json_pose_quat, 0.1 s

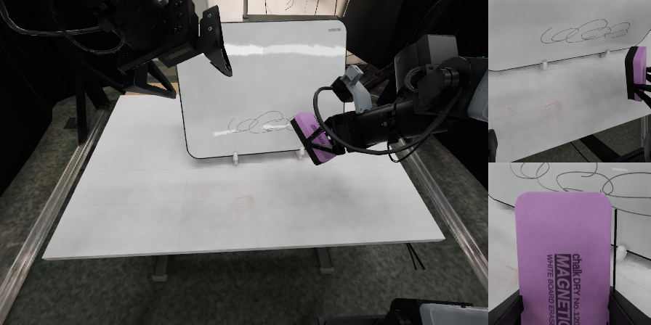R 328 -239 134, 39 58 -72, 50 -79 -36, 50. L 328 -13 271, 27 -42 -86, -8 -90 42, 98. Camera 28 -69 462, 60 -4 -80, -4 -100 2
{"right": {"position": [0.328, -0.239, 0.134], "rotation": [0.260, -0.905, -0.197, -0.274], "gripper": 0.050}, "left": {"position": [0.328, -0.013, 0.271], "rotation": [0.219, 0.965, -0.008, 0.144], "gripper": 0.098}}

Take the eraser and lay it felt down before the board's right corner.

{"right": {"position": [0.306, -0.288, 0.099], "rotation": [0.130, -0.940, -0.239, -0.208], "gripper": 0.045}, "left": {"position": [0.325, 0.000, 0.280], "rotation": [0.208, 0.966, -0.009, 0.150]}}
